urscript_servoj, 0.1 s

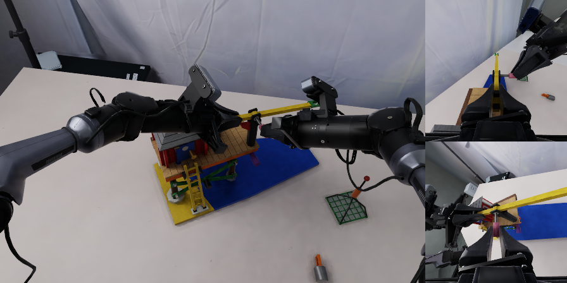R joints 5 103 -74 66 56 -46, 411 -101 232, 34 77 -54, 40 -64 -65, 12. L joints -25 108 -77 -82 30 95, 427 -25 237, 48 -76 -44, -85 -53 -1, 9. Camera -16 -55 734, 60 10 -79, 16 -99 0
servoj([0.0823, 1.8053, -1.2963, 1.1471, 0.9733, -0.8074]) # right
rq_move(224) # right
servoj([-0.4340, 1.8829, -1.3433, -1.4263, 0.5274, 1.6542]) # left
rq_move(231) # left

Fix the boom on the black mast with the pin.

servoj([0.0708, 1.8140, -1.2873, 1.1815, 0.9812, -0.8133]) # right
rq_move(255) # right
servoj([-0.4296, 1.8837, -1.3548, -1.4003, 0.5411, 1.6280]) # left
rq_move(255) # left
